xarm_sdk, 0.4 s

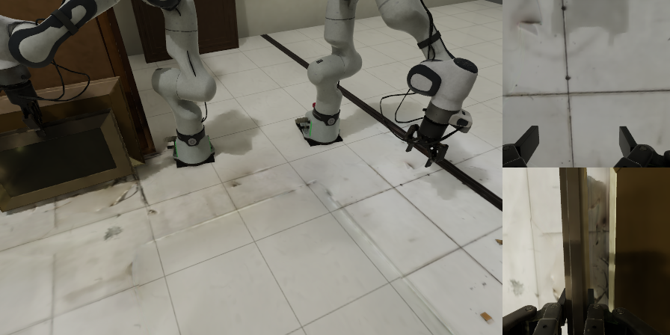R 108 -800 297, 6 2 -100, -99 -14 -6, 22. L 431 459 181, 0 -3 -100, 99 15 0, 87. Camera 1116 -327 899, -73 18 -66, 24 97 0
right.set_servo_cartesian([108.0, -800.4, 297.1, -176.6, 0.6, -82.0])
right.set_gripper_position(217)
left.set_servo_cartesian([431.0, 458.8, 180.8, -179.9, 1.8, 98.6])
left.set_gripper_position(845)

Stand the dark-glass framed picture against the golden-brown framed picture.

right.set_servo_cartesian([69.4, -801.7, 283.9, -175.3, -0.2, -82.9])
right.set_gripper_position(0)
left.set_servo_cartesian([430.9, 458.8, 180.7, -179.9, 1.8, 98.6])
left.set_gripper_position(850)
